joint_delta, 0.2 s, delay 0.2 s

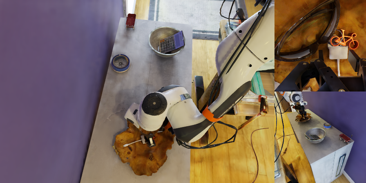R joints 59 48 -20 -97 22 144 9, 508 438 44, 3 0 -100, -34 94 -1, 49. Camera 531 664 899, 3 -45 -89, -100 -8 0

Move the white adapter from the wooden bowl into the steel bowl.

R484538516539517508501499
